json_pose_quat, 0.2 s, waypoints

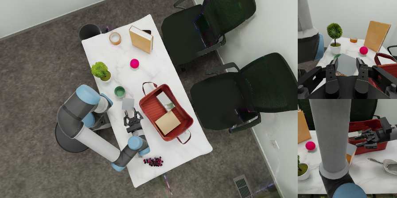R 294 -78 220, 7 94 -32, 99 -4 10, 45. Camera 383 -184 1508, 5 10 -99, 90 -43 0
{"arm": {"position": [0.294, -0.078, 0.220], "rotation": [0.372, -0.564, -0.586, -0.447], "gripper": 0.045}}

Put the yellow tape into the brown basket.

{"arm": {"position": [0.297, -0.076, 0.222], "rotation": [0.376, -0.554, -0.603, -0.433], "gripper": 0.042}}
